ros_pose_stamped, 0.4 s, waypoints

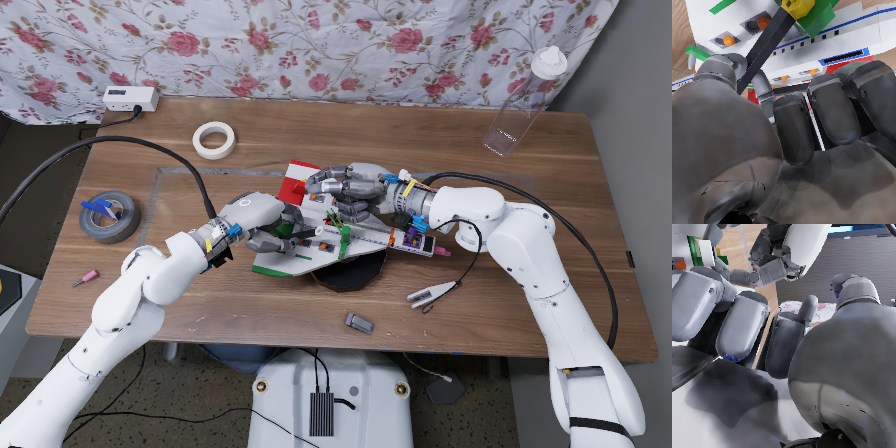R 506 50 343, -28 96 7, -62 -23 75, 20, tips -37 -152 231, -34 -179 232, -13 -144 135, 8 -147 132, 28 -154 129. L 471 78 214, 0 -44 -90, 99 -15 8, 7, tips -54 157 221, -55 172 222, -25 147 126, -5 154 128, 13 161 121. Camera 149 4 947, 43 0 -90, 2 -100 1
right_pose: {position: {x: 0.5061, y: 0.0497, z: 0.3426}, orientation: {x: -0.328, y: 0.599, z: 0.713, w: 0.158}}
right_gripper: {position: 0.0202}
right_thumb: {thumb_x: -0.0369, thumb_y: -0.1520, thumb_z: 0.2311}
right_index: {index_x: -0.0337, index_y: -0.1791, index_z: 0.2322}
right_middle: {middle_x: -0.0130, middle_y: -0.1442, middle_z: 0.1349}
right_ring: {ring_x: 0.0079, ring_y: -0.1469, ring_z: 0.1317}
right_little: {little_x: 0.0285, little_y: -0.1540, little_z: 0.1289}
left_pose: {position: {x: 0.4710, y: 0.0782, z: 0.2137}, orientation: {x: 0.746, y: 0.627, z: -0.146, w: 0.173}}
left_gripper: {position: 0.0070}
left_thumb: {thumb_x: -0.0543, thumb_y: 0.1568, thumb_z: 0.2209}
left_index: {index_x: -0.0552, index_y: 0.1722, index_z: 0.2217}
left_middle: {middle_x: -0.0248, middle_y: 0.1471, middle_z: 0.1259}
left_ring: {ring_x: -0.0054, ring_y: 0.1537, ring_z: 0.1283}
left_little: {little_x: 0.0127, little_y: 0.1608, little_z: 0.1206}

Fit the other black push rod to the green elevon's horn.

right_pose: {position: {x: 0.5061, y: 0.0497, z: 0.3426}, orientation: {x: -0.328, y: 0.600, z: 0.712, w: 0.159}}
right_gripper: {position: 0.0229}
right_thumb: {thumb_x: -0.0364, thumb_y: -0.1528, thumb_z: 0.2308}
right_index: {index_x: -0.0334, index_y: -0.1783, index_z: 0.2319}
left_pose: {position: {x: 0.4643, y: 0.0630, z: 0.2041}, orientation: {x: 0.755, y: 0.628, z: -0.118, w: 0.145}}
left_gripper: {position: 0.0000}
left_thumb: {thumb_x: -0.0542, thumb_y: 0.1566, thumb_z: 0.2210}
left_index: {index_x: -0.0551, index_y: 0.1718, index_z: 0.2216}
